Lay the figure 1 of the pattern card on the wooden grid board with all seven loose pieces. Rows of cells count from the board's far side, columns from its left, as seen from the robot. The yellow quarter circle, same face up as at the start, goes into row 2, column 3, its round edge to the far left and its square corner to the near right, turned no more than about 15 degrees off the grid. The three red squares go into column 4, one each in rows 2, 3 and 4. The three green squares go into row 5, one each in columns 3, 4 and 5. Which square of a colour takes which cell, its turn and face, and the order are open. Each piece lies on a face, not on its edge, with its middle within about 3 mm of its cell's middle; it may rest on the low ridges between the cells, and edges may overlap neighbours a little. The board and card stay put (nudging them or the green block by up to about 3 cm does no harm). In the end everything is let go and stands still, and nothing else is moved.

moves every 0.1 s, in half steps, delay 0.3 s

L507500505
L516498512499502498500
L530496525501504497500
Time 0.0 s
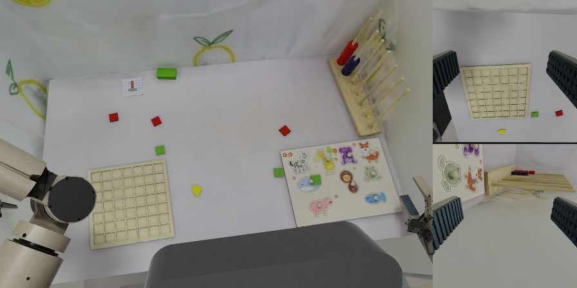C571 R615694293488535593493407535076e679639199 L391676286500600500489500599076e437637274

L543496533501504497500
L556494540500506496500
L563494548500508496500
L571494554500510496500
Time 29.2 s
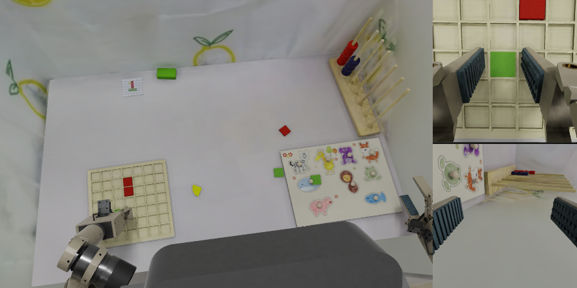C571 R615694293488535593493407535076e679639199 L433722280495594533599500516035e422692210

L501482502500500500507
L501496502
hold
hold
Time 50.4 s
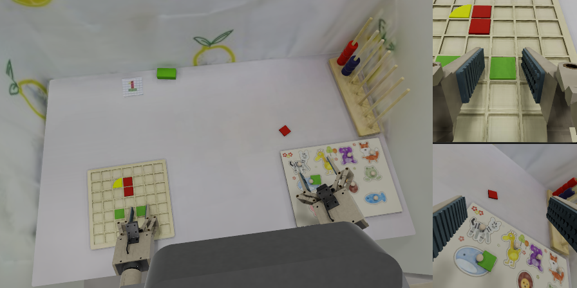C571 R559694305485548587578452540063e617688209 L448722281488566574599500516036e408690187

R477520565495504498500
R476520568491504500500
R479524569488504500500e464504593
R480526563483502498500e470498603
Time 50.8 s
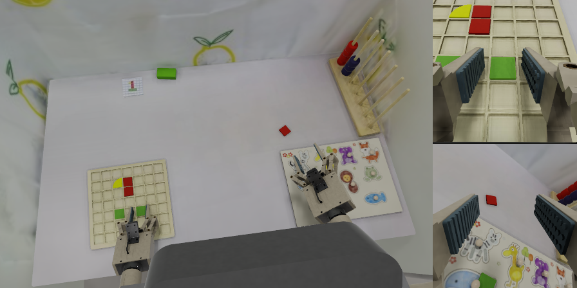C571 R555698316488550586579452539052e613691221 L448722281488566574599500516036e408690187

R483524560478502498500
R485524552472502499500
R487526543469500501500e474478597
R492524534466498505500e490474602
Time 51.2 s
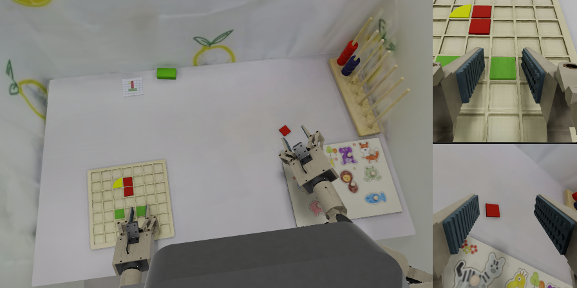C571 R551705330490560579579456543052e605692240 L448722281488566574599500516036e408690187

R498520529464500506500
R499518519461500508500
R500516512462500510500e501466577
R499514507467502511500e518470570
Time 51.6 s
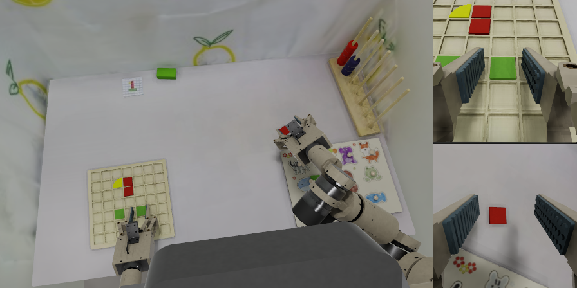C571 R549712338489579560580470553052e599687258 L448722281488566574599500516036e408690187

R506510506472502511500
R504506503480502509500
R502504499487502505500
R499502498494500501500e522490522
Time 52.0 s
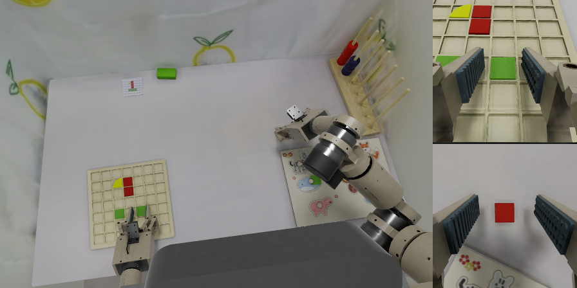C571 R549716340484591538581490558052e597681272 L448722281488566574599500516036e408690187

Re522494515
hold
hold
hold
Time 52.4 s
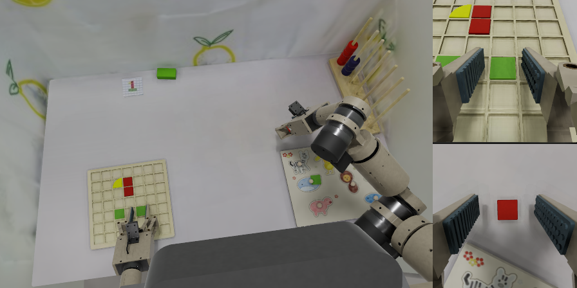C571 R549717340480594528582500558052e600678277 L448722281488566574599500516036e408690187

R500514500
R500530500500496500500
R501530497e532502505
R501524497e538498511
R503514501
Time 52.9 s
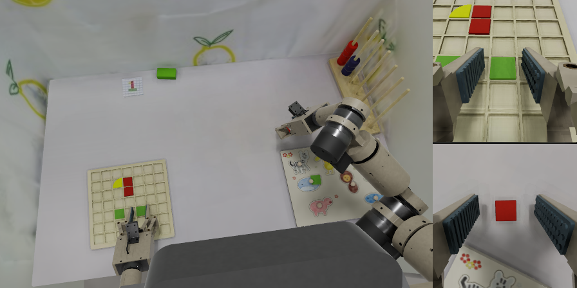C571 R549719340480594528581500558052e601678277 L448722281488566574599500516036e408690187

R500506500
R500504500
Re527490515
R500500500500498500467e525490516
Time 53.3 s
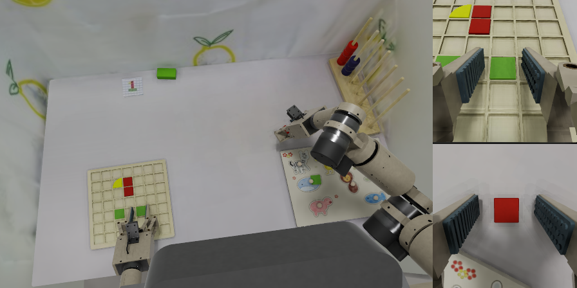C571 R549724340480594528581500559052e606678278 L448722281488566574599500516036e408690187

R504500503502498499467
R500500500500500500477
R500500500498500501494
R500500500500500500495
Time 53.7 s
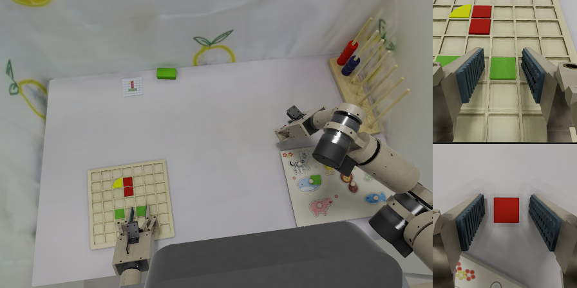C571 R549724340480594528580500560034e609677280 L448722281488566574599500516036e408690187

R502500499500500500495
R500500500500500500495
R500486500500500500505
R500470500
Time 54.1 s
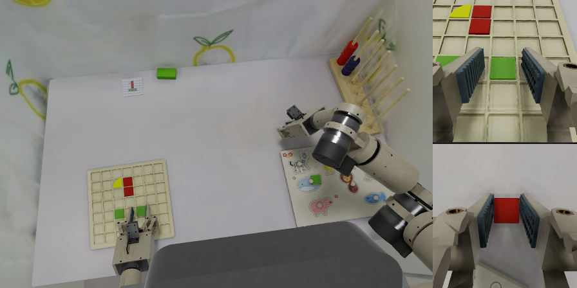C571 R549724340480594528580500560024e608677280 L448722281488566574599500516036e408690187

R498462501
R498458501
R498476501e507486517
R498494501e512492509
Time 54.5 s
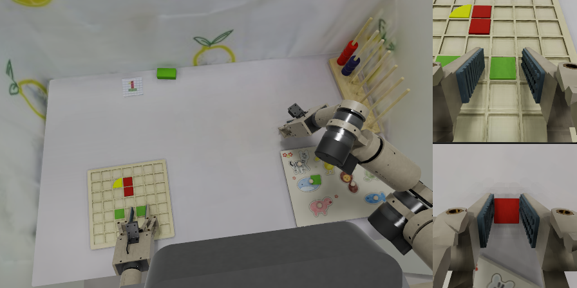C571 R550720340480594527580500560024e608676282 L448722281488566574599500516036e408690187

hold
hold
hold
R492498493
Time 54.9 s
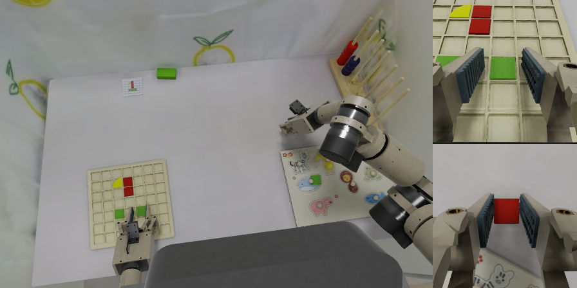C571 R549716340479594527580500560024e608674284 L448722281488566574599500516036e408690187

R483498486
R465498474
R450498464
R439500456
R433502450
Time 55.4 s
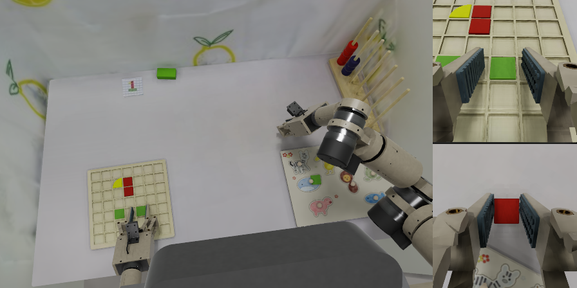C571 R546715337480594527580500559024e606674284 L448722281488566574599500516036e408690187

R433506448
R431508449
R438510454
R445510459e456502470
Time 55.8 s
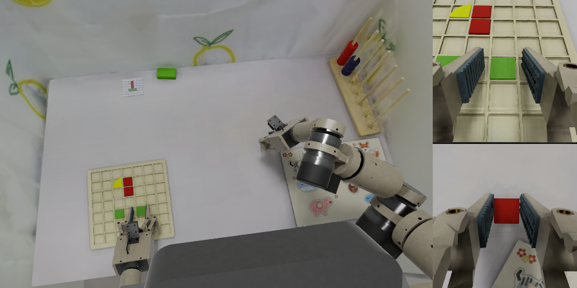C571 R535715329480594528581500559024e598674281 L448722281488566574599500516036e408690187

R460508469e469502476
R474506478
R490504490
R499502498
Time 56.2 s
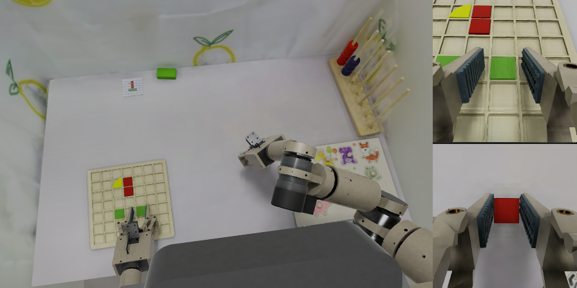C571 R520717318480594528580500559024e588675275 L448722281488566574599500516036e408690187

hold
hold
R500508500
R500518500
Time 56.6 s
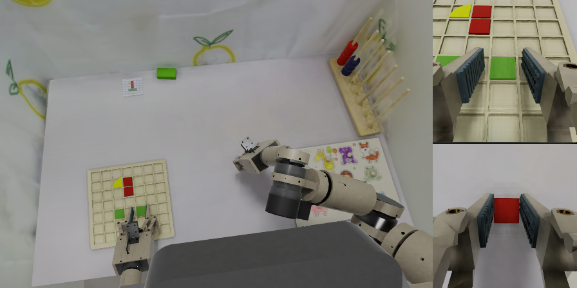C571 R518718316479594527580500560024e586675273 L448722281488566574599500516036e408690187

R500522500
R502520499
R502514499
R500508500
R500504500
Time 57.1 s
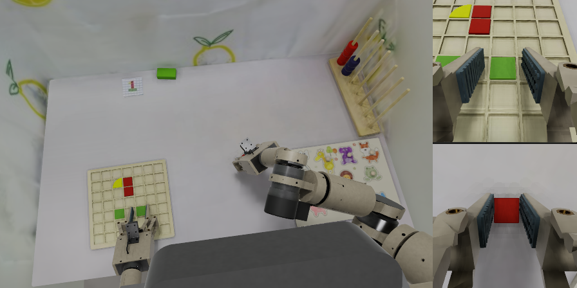C571 R518721316479594527580500559024e587675273 L448722281488566574599500516036e408690187

hold
R500502500500500500514
R500502500500500500512e508496510
R502492499500500500508e505494513
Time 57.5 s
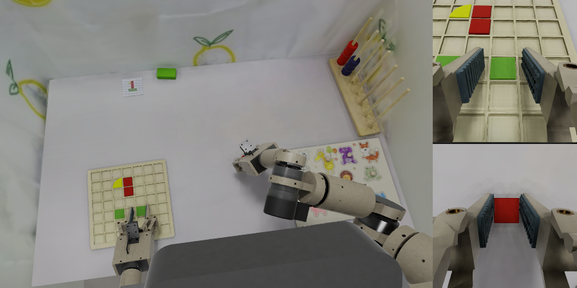C571 R518723316479594527580500559024e587676272 L448722281488566574599500516036e408690187

R501482502
R498474501
R500468500
R497482499
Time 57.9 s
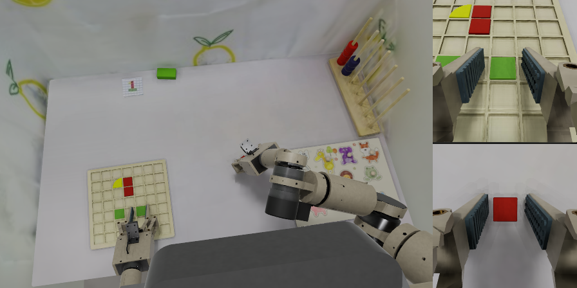C571 R518722316480594527580500559035e588675273 L448722281488566574599500516036e408690187

R497496499
hold
hold
R504498498500506500510
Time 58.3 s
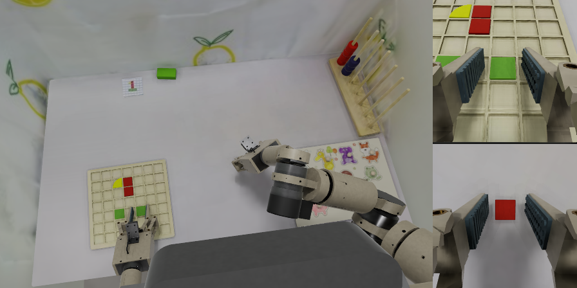C571 R518717316480594527580500560035e586674275 L448722281488566574599500516036e408690187

R508498498500510500510
R515496494500518500507
R523492492500528500500
R529492491500536500500
R533490489498542501500
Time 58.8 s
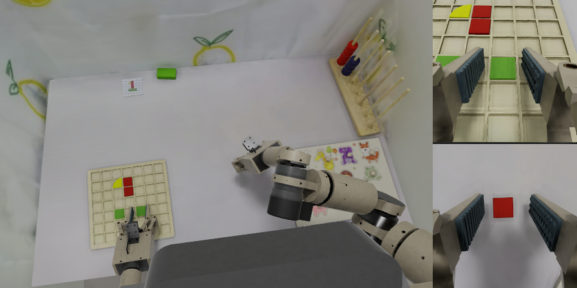C571 R519717316481594528583500556043e586674274 L448722281488566574599500516036e408690187

R538490486498548501500
R545490486500554500500
R549492485498558501500e490500490
R550494484498560501500e492498493
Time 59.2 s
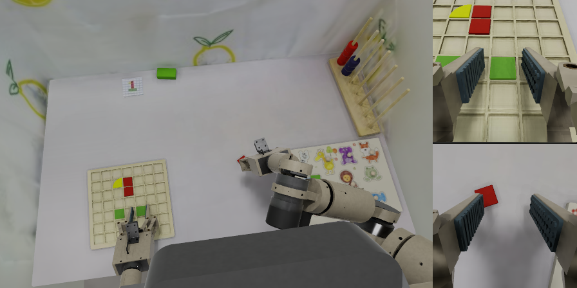C571 R526715314490594532595500531044e584676270 L448722281488566574599500516036e408690187

R551494485500562500500
R552496483498566501500
R554500482498566501500
R554502482501566502500
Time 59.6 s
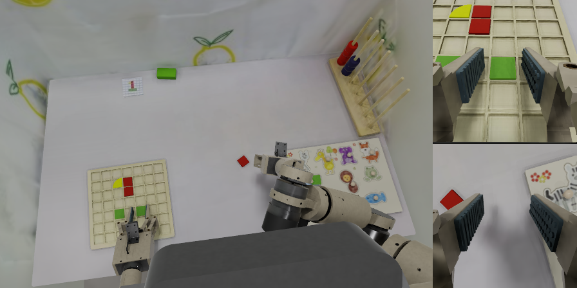C571 R538713311505594533599500486044e581676267 L448722281488566574599500516036e408690187

R552504483501564502500e503502501
R551506485498562501500e507502508
R551506488498558501500
R545508486501554502500
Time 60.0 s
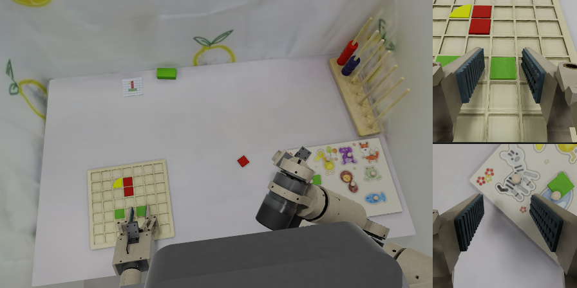C571 R552713307522595524574500433044e578677262 L448722281488566574599500516036e408690187

R542510488501550502500
R537510489498544501500
R529508491500536500500
R524508494501530502500e516506509
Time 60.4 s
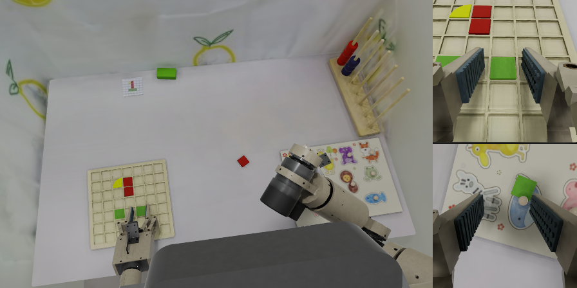C571 R563714304529595512537500407044e579678262 L448722281488566574599500516036e408690187

R516506496501522502500e518504513
R512502500502512499500
R505500502
hold
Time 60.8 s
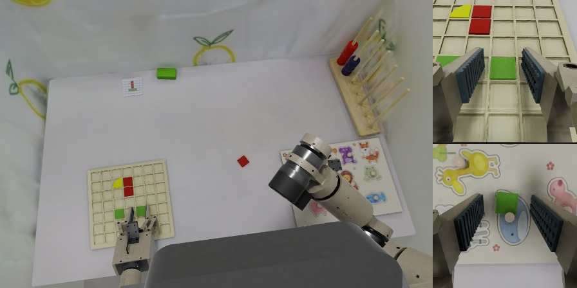C571 R569716301531595504513500401044e580679262 L448722281488566574599500516036e408690187

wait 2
R501514502500502500500
R503526501500504500500
R504524498
R502520499
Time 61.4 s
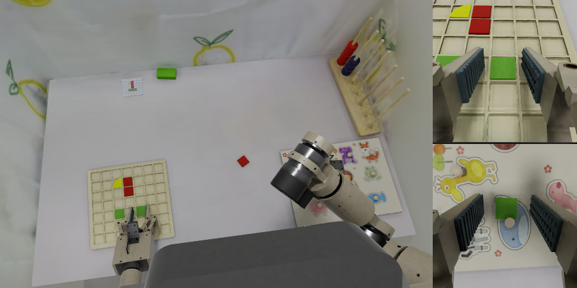C571 R570717301531595502507500400044e581679263 L448722281488566574599500516036e408690187

R500512500
R500504500e517502514
Re519500517
hold
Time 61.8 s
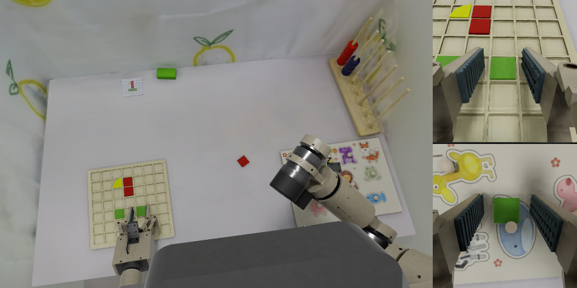C571 R571722301531595502506500400044e583680261 L448722281488566574599500516036e408690187

R501500502500502500475
R500500500500502500475
R500500500500500500483
R500500500500500500495
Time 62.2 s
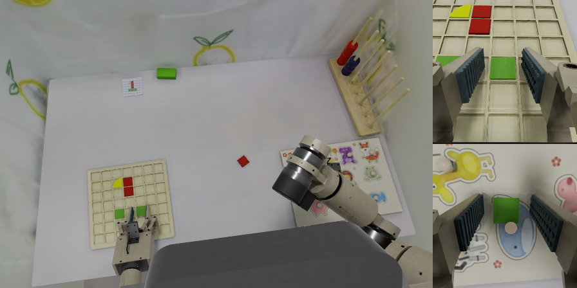C571 R571722301531595502506500400044e585681263 L448722281488566574599500516036e408690187

R500500500500500500495
R500500500500500500495
R504498500500500500505
R509496500
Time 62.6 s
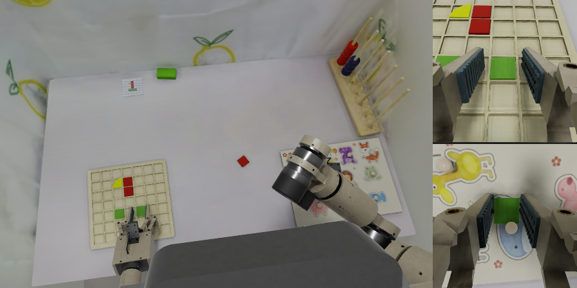C571 R571722301531595502506500400025e585681263 L448722281488566574599500516036e408690187

R507490501
R504482500e510496518
R501478502500494500500e510494522
R499476503502488499500
R498486501500492500500
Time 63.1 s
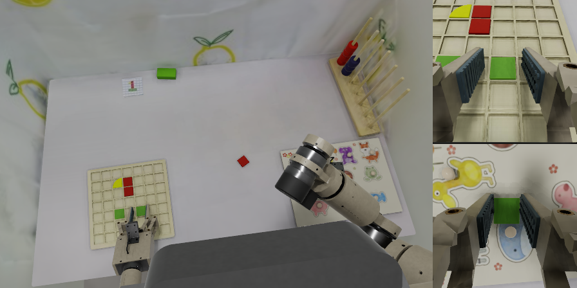C571 R572721301531595502505500400025e586681264 L448722281488566574599500516036e408690187

R494500494
hold
hold
hold
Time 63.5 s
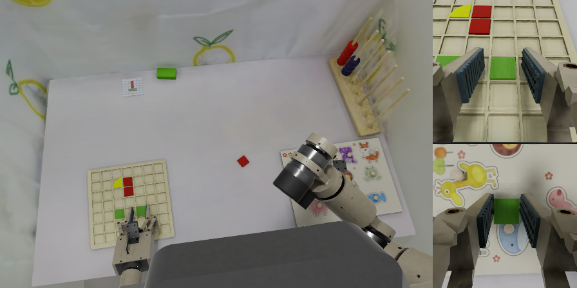C571 R572717301531595503511500401025e582680262 L448722281488566574599500516036e408690187

R496498500500496500500
R491498500500494500500
R482498501500484500500
R475496500500474500500
R466494501500464500500
R459494500500454500500e508498510
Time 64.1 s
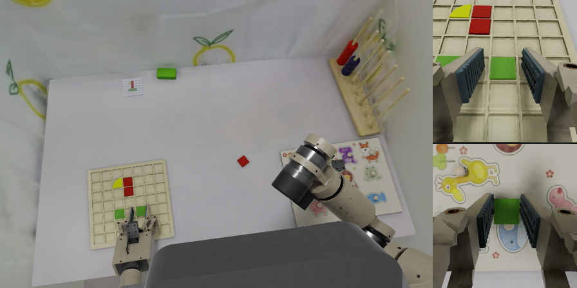C571 R570716301531595505515500401025e581679262 L448722281488566574599500516036e408690187

R456496499500446500500e514500513
R454496503502440499500
R448496501500434500500
R447498500500430500500
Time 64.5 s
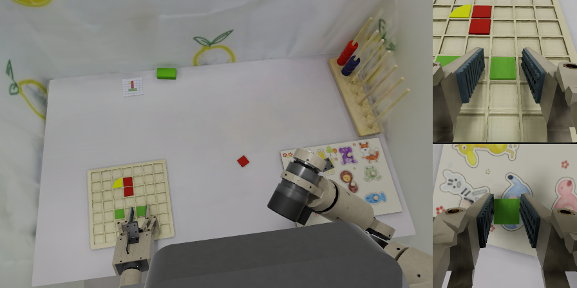C571 R563715301528595512540499408025e581679263 L448722281488566574599500516036e408690187

R448502501502428499500
R448504501500426500500
R450504500500426500500
R450506500502428499500
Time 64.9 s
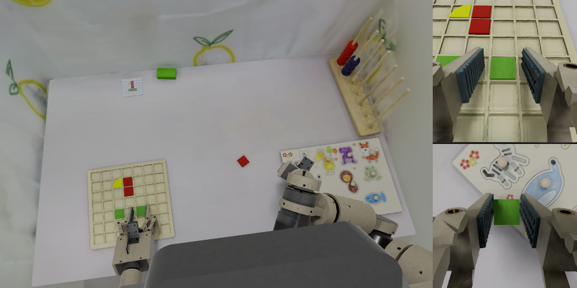C571 R550715301517595526585500447025e584679265 L448722281488566574599500516036e408690187

R454508500500436500500
R462508501500440500500
R469506501502448499500
R473506501502458499500
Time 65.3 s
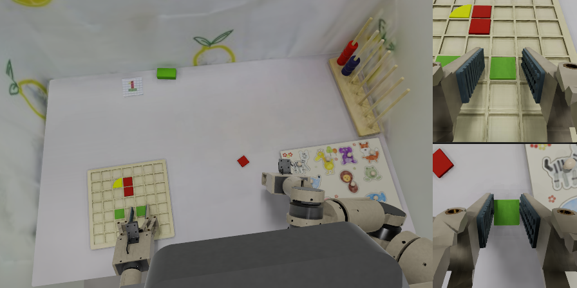C571 R538716301499595531600500501025e589678270 L448722281488566574599500516036e408690187

R482506501500472500500
R491504500499484498500
R496502500500492500500
Re498506492
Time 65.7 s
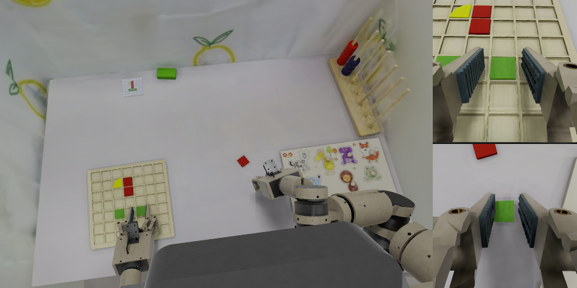C571 R531718301488595529593500537021e593677274 L448722281488566574599500516036e408690187

hold
R500500500
hold
hold
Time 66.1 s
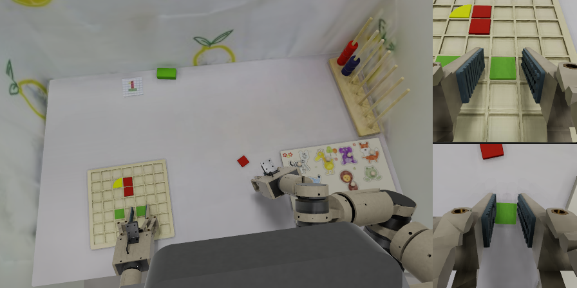C571 R530718301486595528591500542020e594677274 L448722281488566574599500516036e408690187

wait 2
R510494510500508500525 L500492500
R520488519500516500525 L500484500
R535480533503530501517 L503478510500504500509
R549472548503540501500 L507474517499508498509
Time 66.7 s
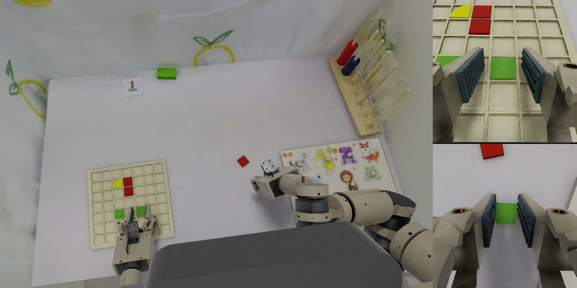C571 R531718302487595528591500541024e594677274 L448722282488566574599500516036e408690187

R560472558501548502500 L510476531496514500506
R566474566503556501500e491494505 L515480544494520501500
R568482565502556499500e491494505 L525486557493524499500
R567490563500556500500 L533490564490528499500e520508565
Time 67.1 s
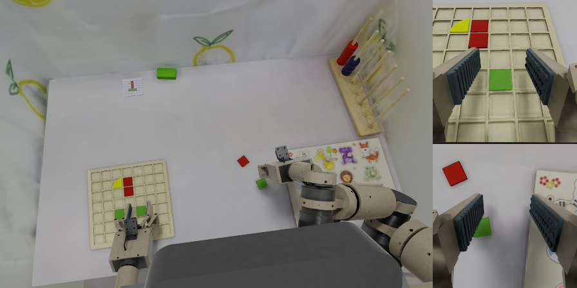C571 R540713310495595532599500517044e594676276 L449717284492567574599500511044e410690190

R560496558503550501500 L546490566491532500500e526504577
R554502552503544501500 L556492565489536501500
R541504537500532500500 L569492563488538502500
R524502523500520500500 L579492559490540503500
